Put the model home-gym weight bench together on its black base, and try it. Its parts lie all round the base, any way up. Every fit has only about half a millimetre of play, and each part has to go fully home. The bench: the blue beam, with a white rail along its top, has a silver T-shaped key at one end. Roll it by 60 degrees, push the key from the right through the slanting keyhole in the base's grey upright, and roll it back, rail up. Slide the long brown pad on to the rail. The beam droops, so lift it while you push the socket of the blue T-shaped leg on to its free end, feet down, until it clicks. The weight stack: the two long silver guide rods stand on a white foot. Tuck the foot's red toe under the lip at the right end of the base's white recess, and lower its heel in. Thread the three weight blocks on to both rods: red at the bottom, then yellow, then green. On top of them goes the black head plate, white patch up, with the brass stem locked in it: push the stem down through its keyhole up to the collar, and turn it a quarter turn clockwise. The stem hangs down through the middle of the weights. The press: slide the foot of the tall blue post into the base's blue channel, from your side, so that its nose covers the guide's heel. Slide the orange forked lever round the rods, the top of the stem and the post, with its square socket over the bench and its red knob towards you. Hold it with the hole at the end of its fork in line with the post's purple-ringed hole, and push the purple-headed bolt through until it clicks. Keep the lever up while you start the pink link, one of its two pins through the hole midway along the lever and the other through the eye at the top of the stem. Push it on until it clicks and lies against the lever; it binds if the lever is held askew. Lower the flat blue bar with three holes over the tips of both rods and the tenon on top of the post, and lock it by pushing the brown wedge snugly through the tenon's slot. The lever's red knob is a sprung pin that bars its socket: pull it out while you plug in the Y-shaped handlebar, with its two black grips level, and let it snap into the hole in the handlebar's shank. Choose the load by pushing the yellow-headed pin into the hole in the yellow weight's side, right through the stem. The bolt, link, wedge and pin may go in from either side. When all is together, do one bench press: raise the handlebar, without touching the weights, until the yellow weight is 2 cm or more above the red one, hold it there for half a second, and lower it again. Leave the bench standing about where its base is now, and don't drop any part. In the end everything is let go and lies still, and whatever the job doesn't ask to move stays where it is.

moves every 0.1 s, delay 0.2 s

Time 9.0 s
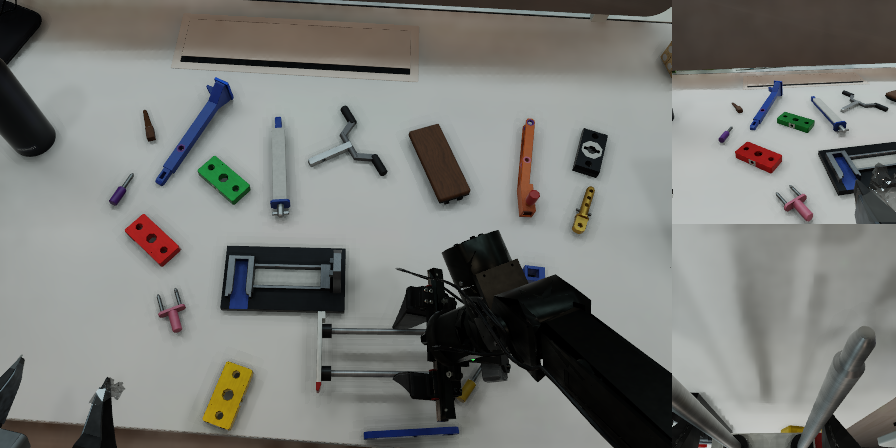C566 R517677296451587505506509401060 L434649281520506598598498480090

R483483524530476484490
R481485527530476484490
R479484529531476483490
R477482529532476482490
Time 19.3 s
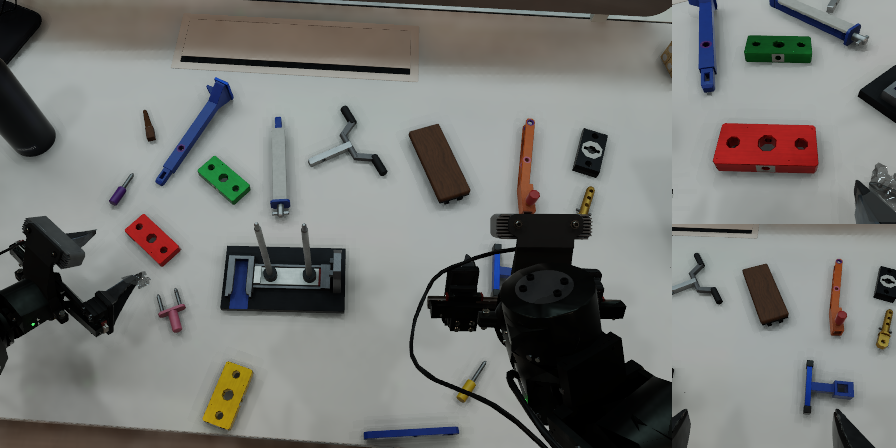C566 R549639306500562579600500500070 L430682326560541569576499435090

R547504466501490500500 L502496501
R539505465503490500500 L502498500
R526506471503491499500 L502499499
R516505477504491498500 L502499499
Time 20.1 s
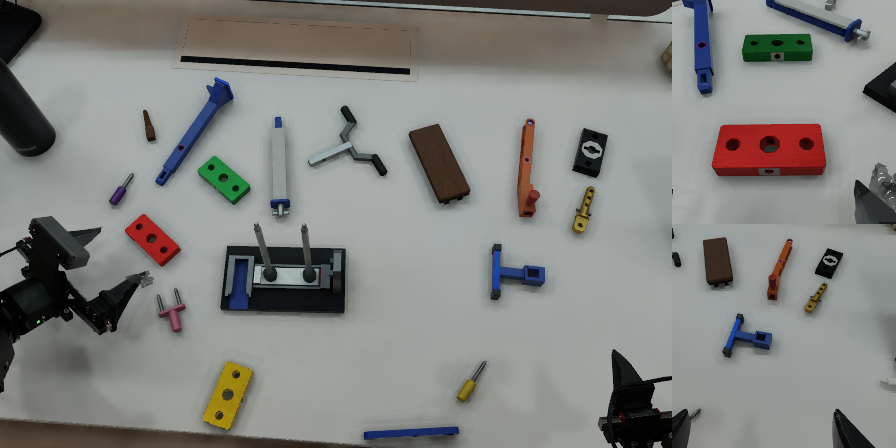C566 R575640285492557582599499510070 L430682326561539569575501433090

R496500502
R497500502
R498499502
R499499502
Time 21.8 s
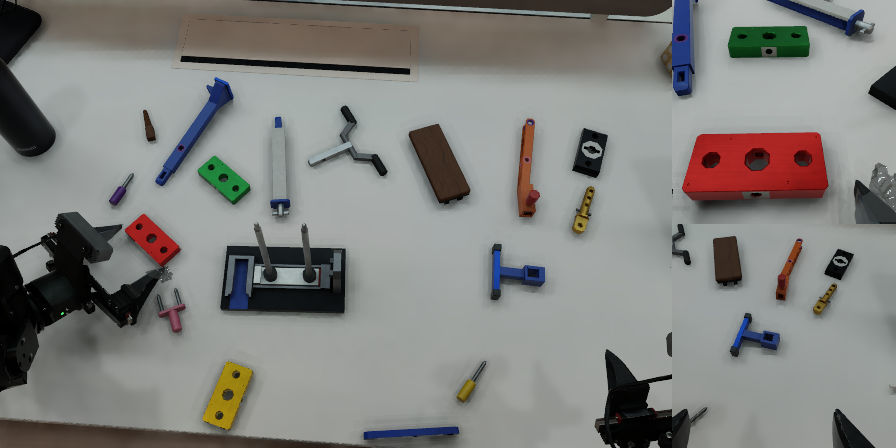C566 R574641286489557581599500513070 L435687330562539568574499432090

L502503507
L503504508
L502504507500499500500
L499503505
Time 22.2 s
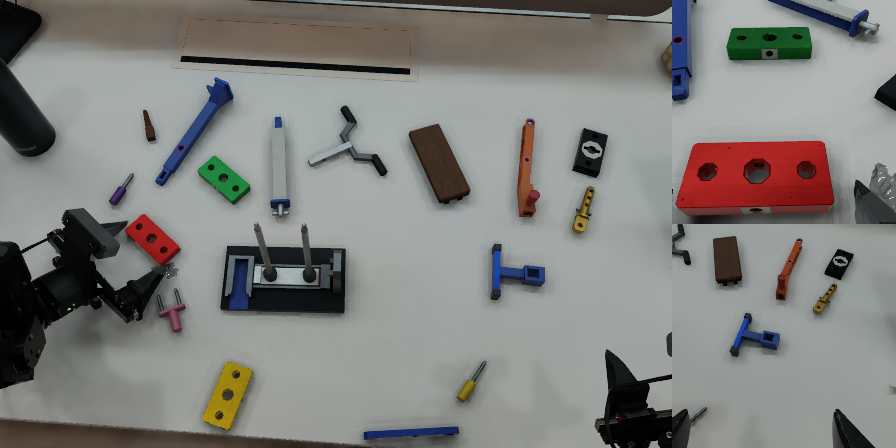C566 R574641286489557581599500513070 L437688332562539568574500432090

L498501503
L498501502
L498501502
L498501502
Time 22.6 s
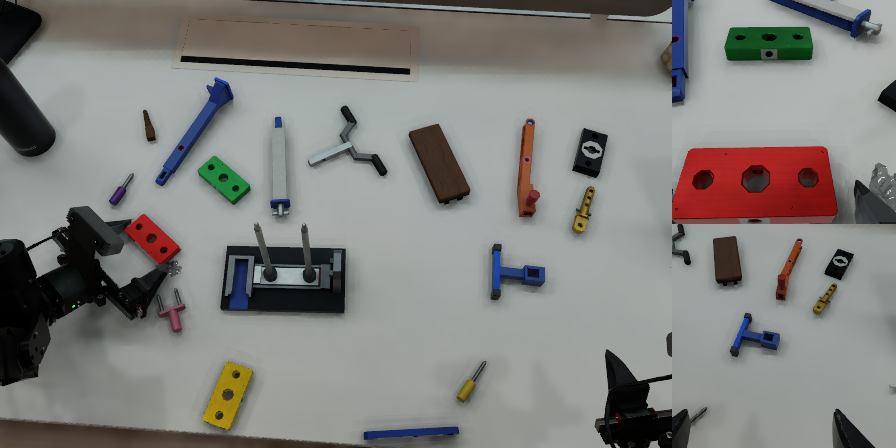C566 R574641286489557581599500513070 L437689333563539567574499432090

L498501502
hold
hold
hold
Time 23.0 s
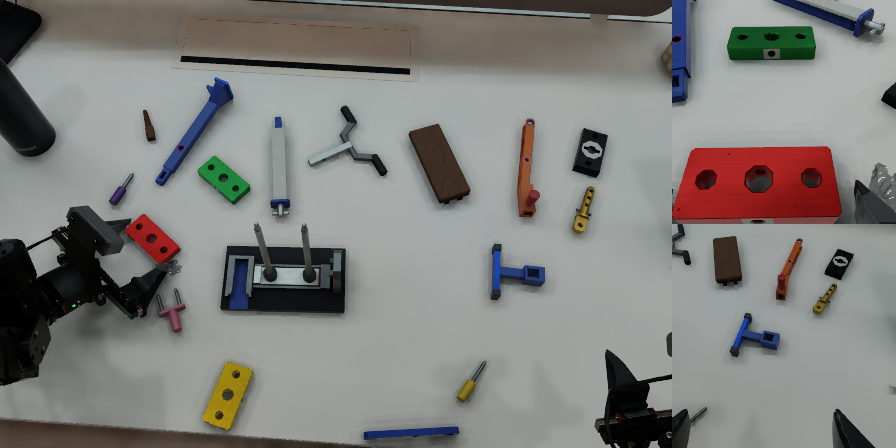C566 R574641286489557581599500513070 L437689333562539568574500433090

hold
L500500500500500500460
L500500500500500500460
L500500500500500500460
L500500500500500500460
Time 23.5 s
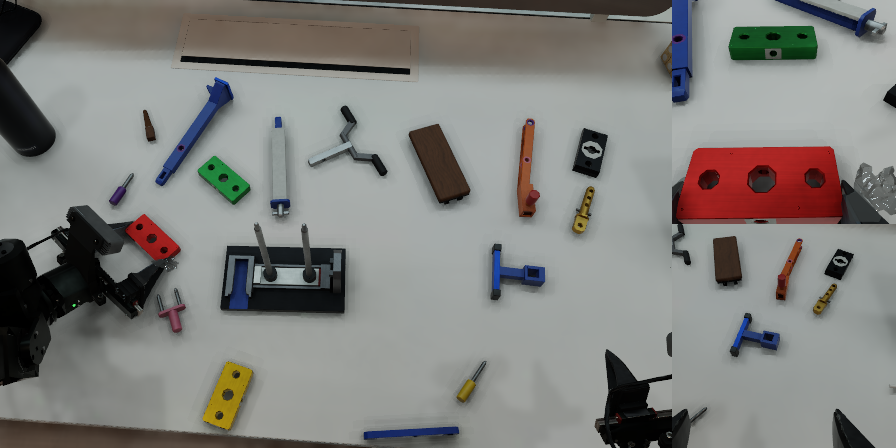C566 R574641286489557581599500513070 L437689333562539568574500433076

L500500500500500500460
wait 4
L504486499499499500490
L507472498498498500490
L522458488494495502490
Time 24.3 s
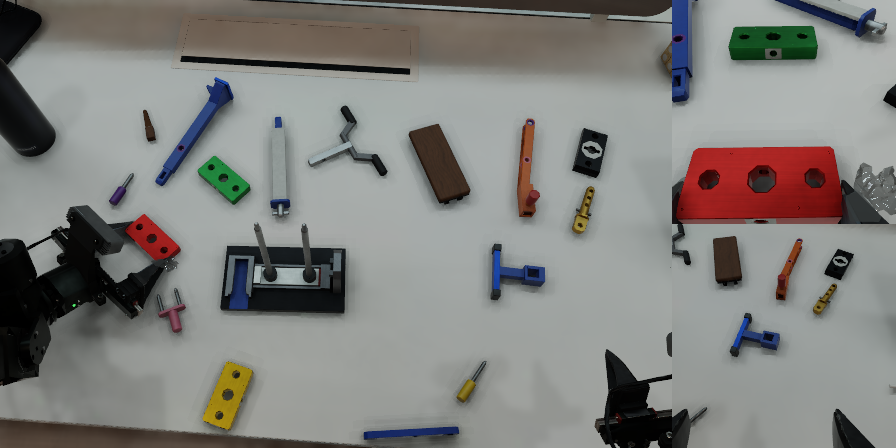C566 R574641286489557581599500513070 L437689333561540568575499434076

L535453477491492503490
L543462459489487504490
L540473448488483504490
L536476446490475505490
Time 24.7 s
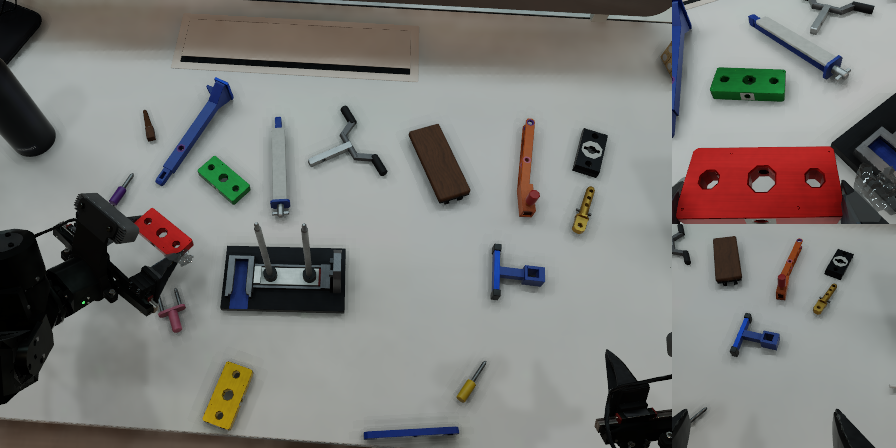C566 R574641286489557581599500513070 L449671325553548570580498440076

L534470448494469506490
L536459471501468503490
L537452491506469501490
L539447504511472498490
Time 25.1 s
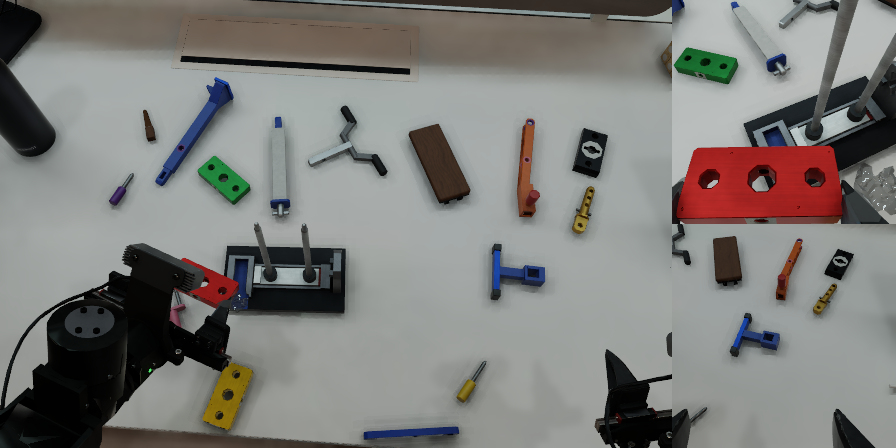C566 R574641286489557581599500513070 L466660305528557577594502465076

L540450504513477496490
L528469509511483496490
L518483515509487497490
L506492512506492498490
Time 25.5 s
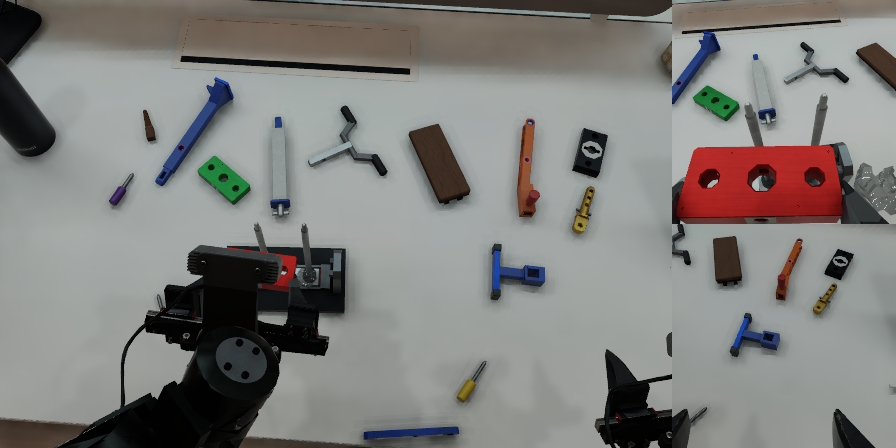C566 R574641286489557581599500513070 L484643307508545589600501491076

L501492505504496498490
L498491502503497499490
L497493501502498499490
L498494501
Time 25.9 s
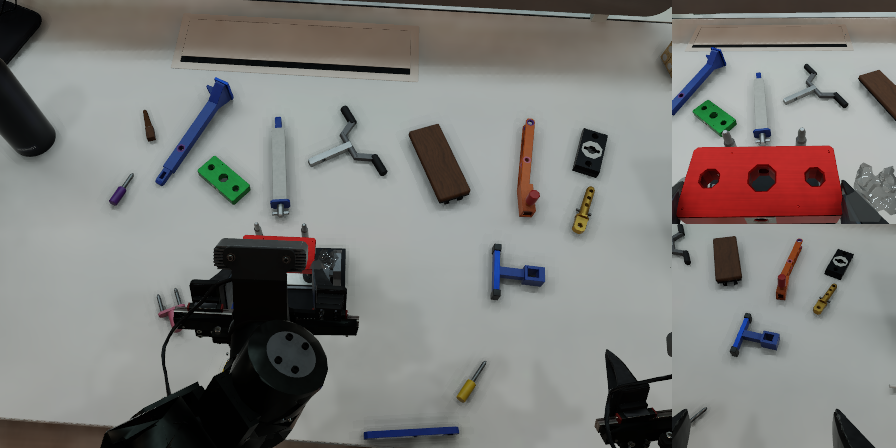C566 R574641286489557581599500513070 L486642309503541591600500496076

L498495501
L498495501
L498496501
L499496501
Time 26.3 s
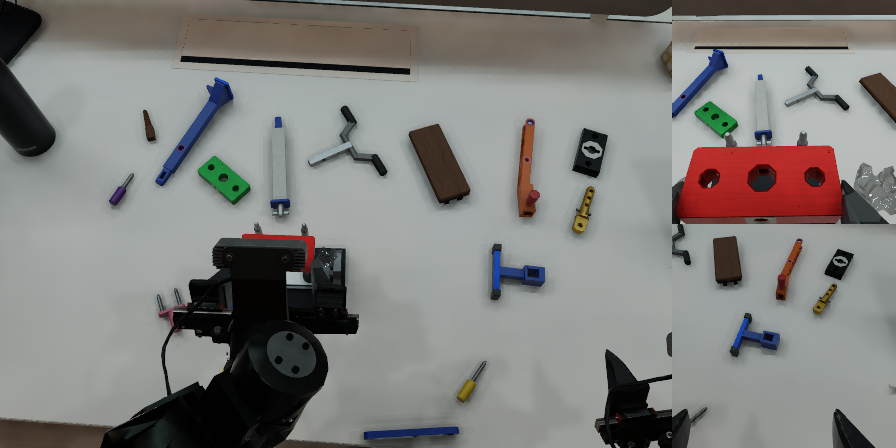C566 R574641286489557581599500513070 L485642310502541591600500497076

L500498500
L500499500
hold
hold
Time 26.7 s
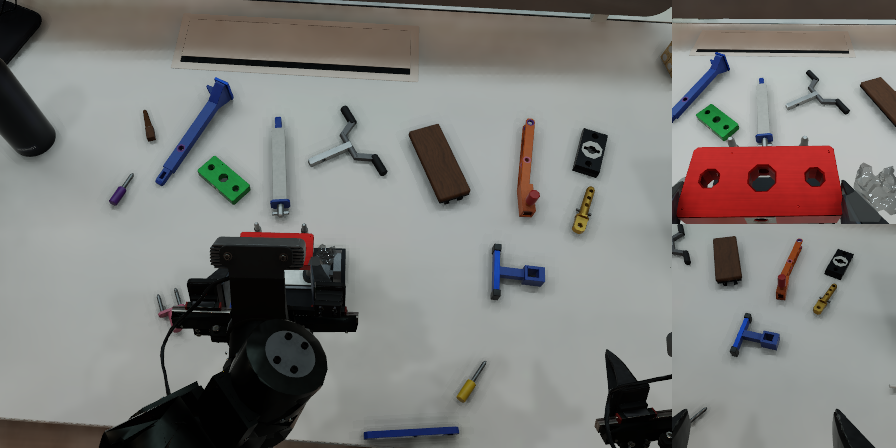C566 R574641286489557581599500513070 L485641310502540592600500498076

L500500503
L500501506
L500501507
L502504507
L503504507
L503504507
L503503507
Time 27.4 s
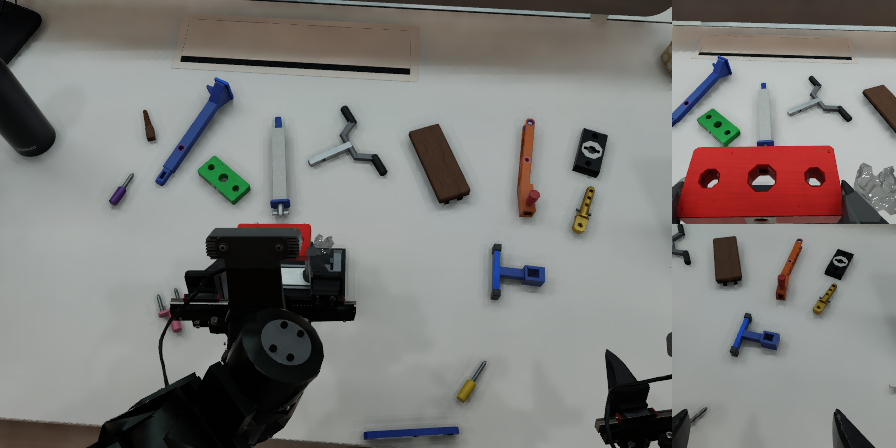C566 R574641286489557581599500513070 L485641313501540592600499499076

L502504507
L502504507
L503504507
L503503507
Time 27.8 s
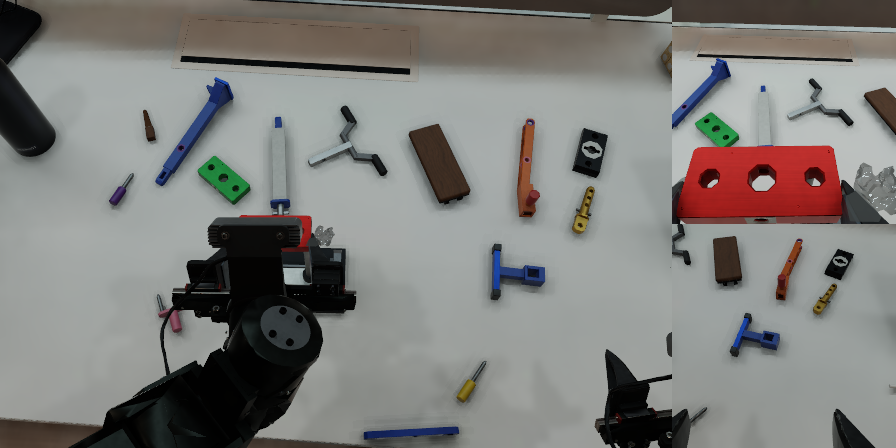C566 R574641286489557581599500513070 L484641315501540592600499499076

L503503507
L503505507
L503506507
L503506506
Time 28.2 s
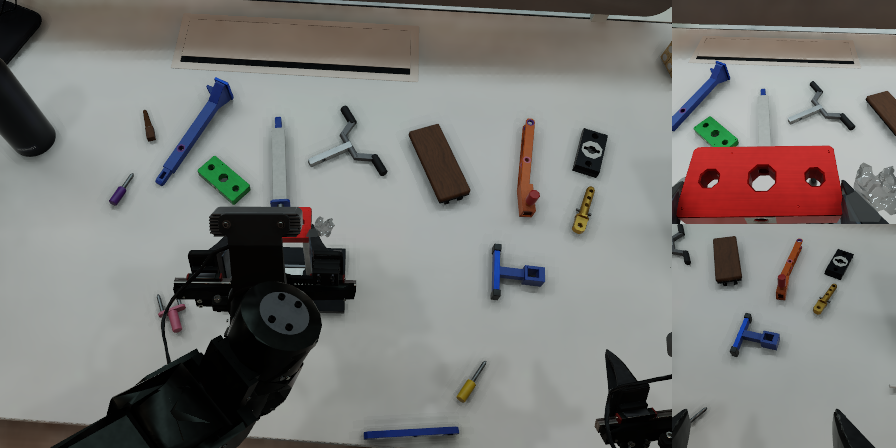C566 R574641286489557581599500513070 L485641318501539592600498499076

L503507503
L503509501
L502510500
L502513500
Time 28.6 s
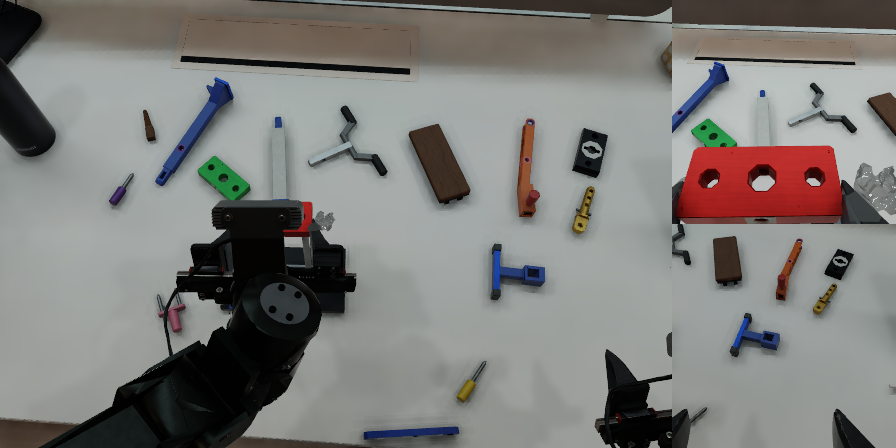C566 R574641286489557581599500513070 L485642319501539592600498499076

L502513500
L502512500
L502512500
L502512500
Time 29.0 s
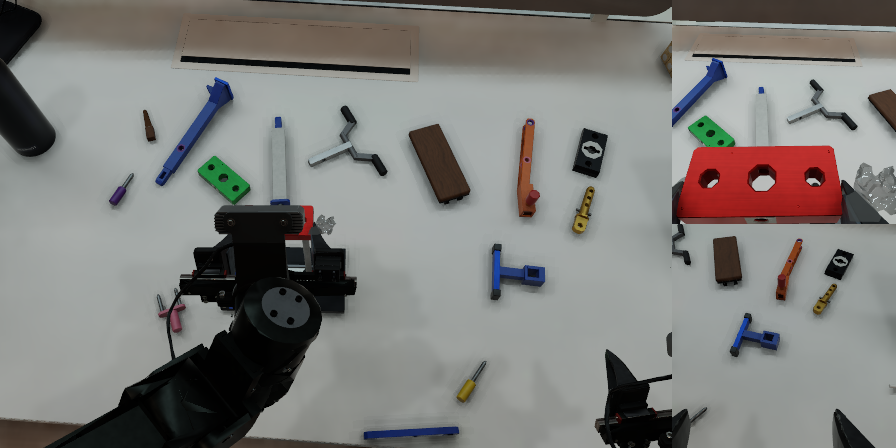C566 R574641286489557581599500513070 L485645319502539592600498499076

L502512500
L502512500
L502513499
L501513499
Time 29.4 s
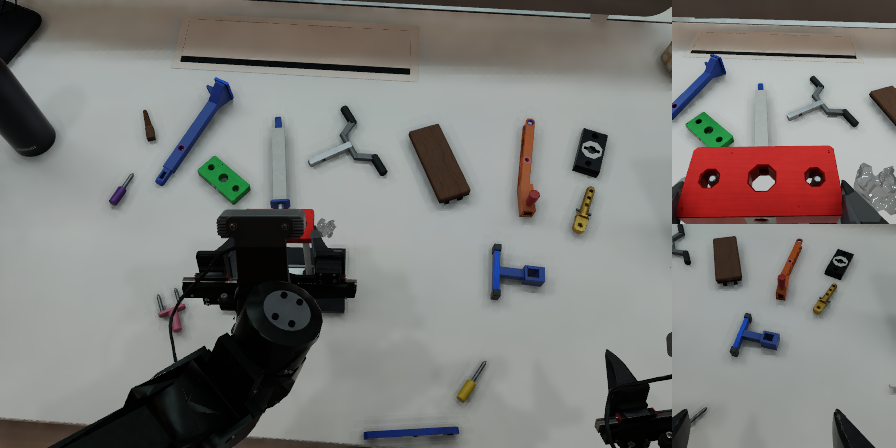C566 R574641286489557581599500513070 L485647320502539592600498499076

L501510499
L501506500
L501505500
L501505499
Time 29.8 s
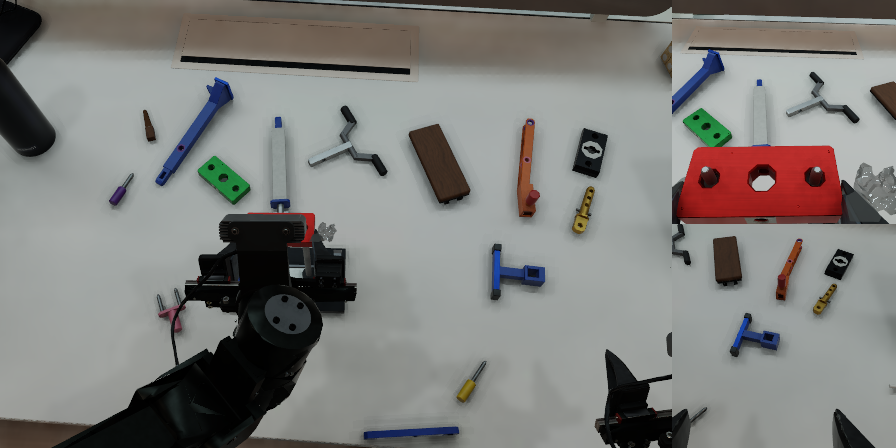C566 R574641286489557581599500513070 L485649319502539592600498499076

L501506499
L501505499
L501503500
hold
hold
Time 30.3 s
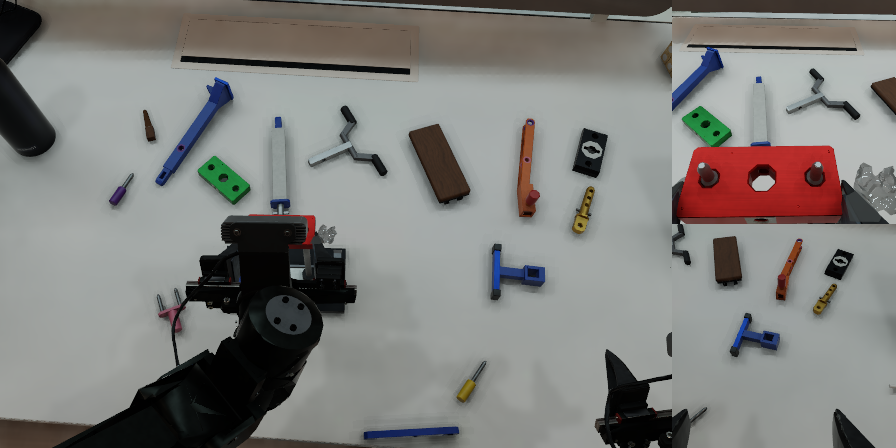C566 R574641286489557581599500513070 L485650319502540592600499498076

hold
L501511499
L501522498
L500531499
L500531501
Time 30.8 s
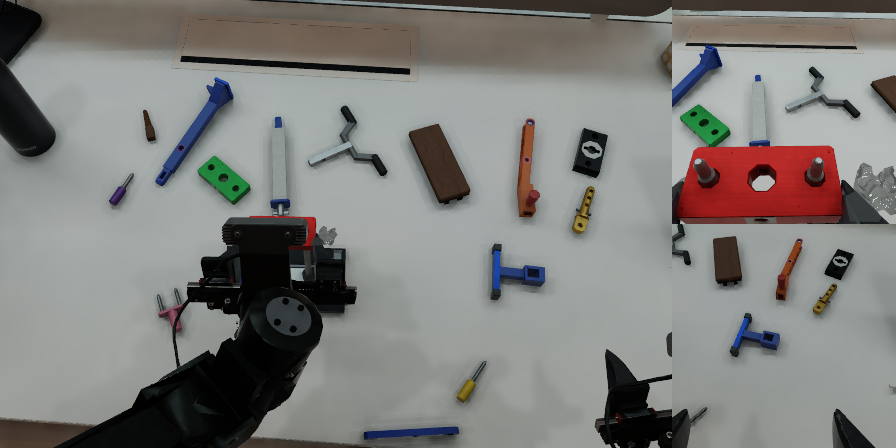C566 R574641286489557581599500513070 L485655319502541591600499498076

L500531501
L501531501
L501518501
L501515501
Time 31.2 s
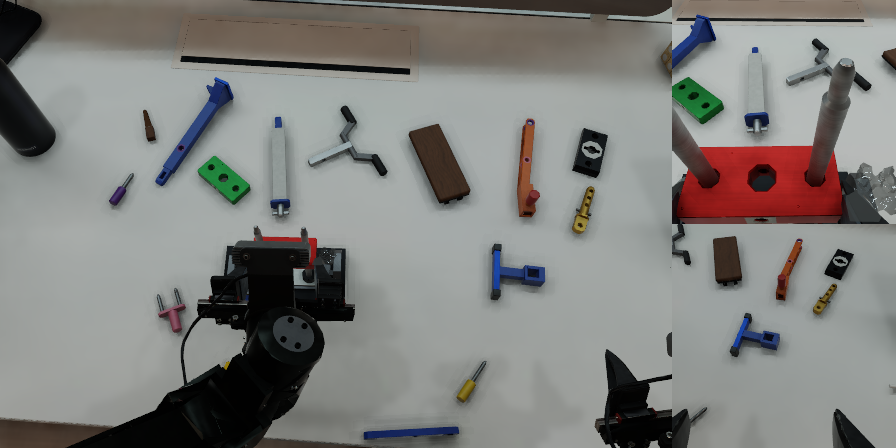C566 R574641286489557581599500513070 L485668319502541591600500498076

L501515501
L500516500
L500513500
L500511501
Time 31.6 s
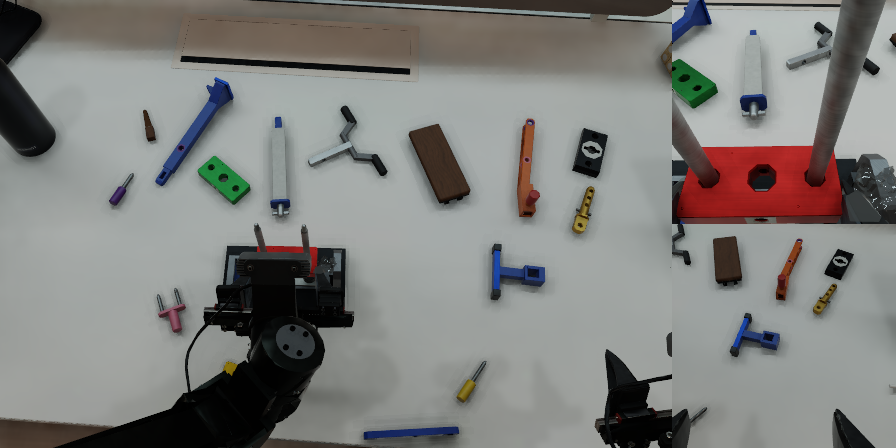C566 R574641286489557581599500513070 L485674319502541591600500498076

L500512501
L500509501
L500506500
L500505500501500500490
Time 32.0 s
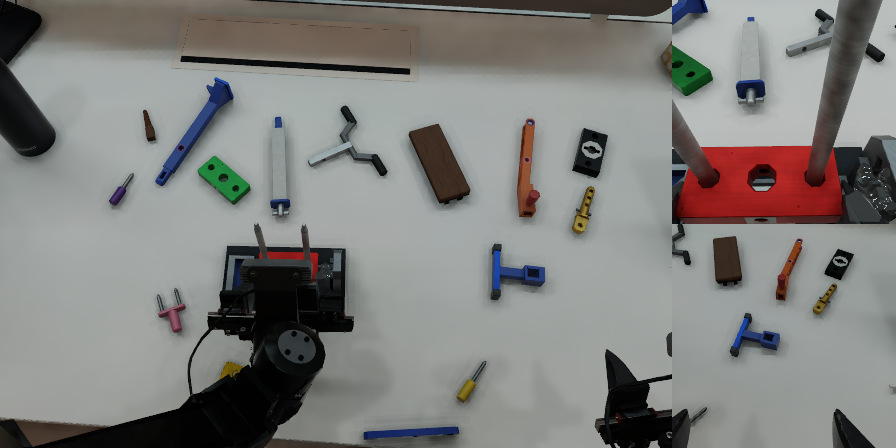C566 R574641286489557581599500513070 L485678319502540591600499498076

L500507501
L499508501
L499506501501500500490
L500502500
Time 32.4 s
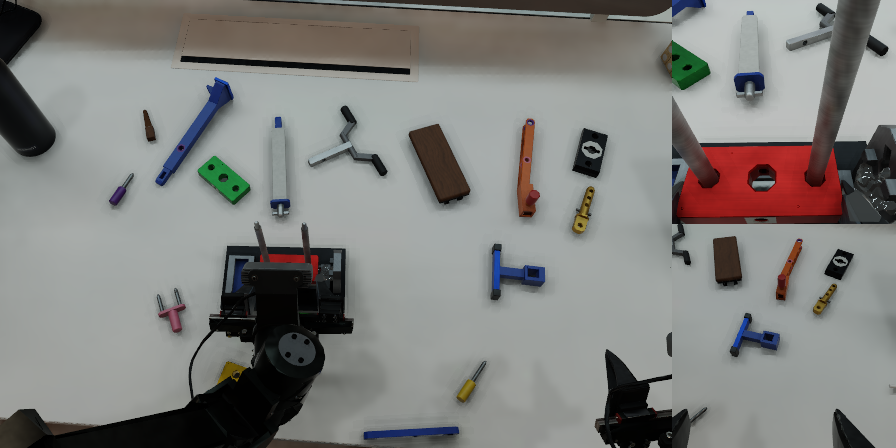C566 R574641286489557581599500513070 L485681320502540592600500498076

hold
hold
hold
L500499500501500500514
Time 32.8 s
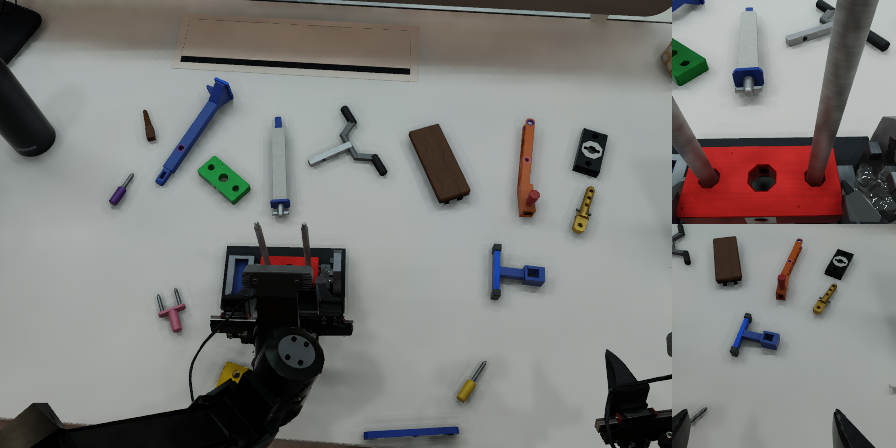C566 R574641286489557581599500513070 L485682320502539592600500498076

L500499500501500500512
L499500501500499500510
L498503499
L499503499
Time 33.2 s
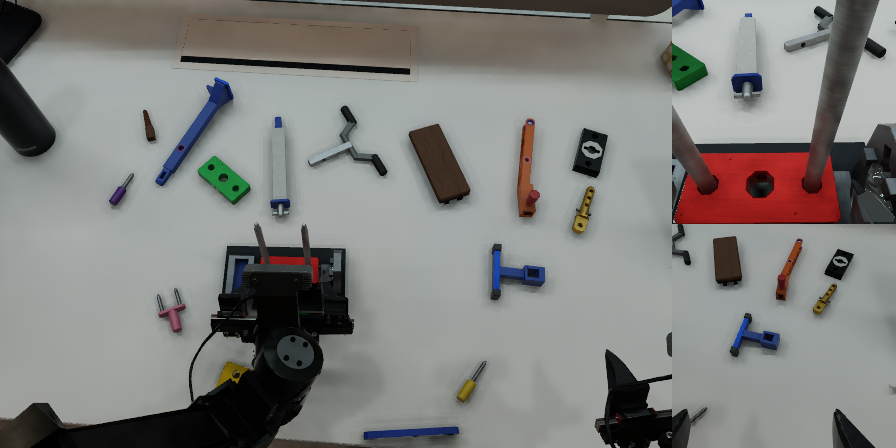C566 R574641286489557581599500513070 L486681320503538592600499498087

L499502499
L500499494
L500496490
L500495488
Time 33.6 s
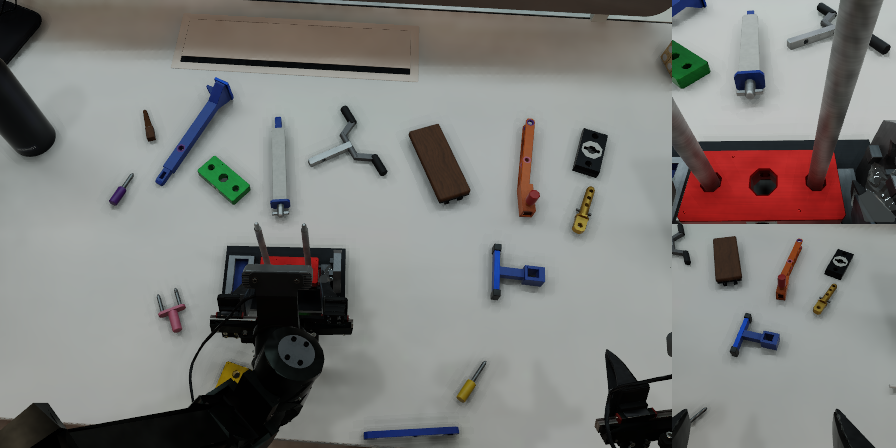C566 R574641286489557581599500513070 L485682319502539592600500498087

L500495493
L500496494
L500496493
L500495492
